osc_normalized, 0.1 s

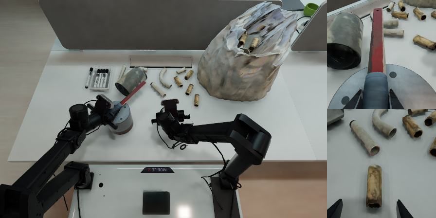R 306 -54 72, 85 11 -51, 13 -99 1, 54. L 280 182 134, 72 -56 -41, -63 -78 -3, 26. Camera -158 -18 879, 51 -1 -86, 0 -100 1

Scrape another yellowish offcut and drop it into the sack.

[-0.001, -0.003, -0.008, -0.010, 0.001, 0.004, -0.25, 0.000, 0.000, 0.000, 0.000, 0.000, 0.000, 1.00]
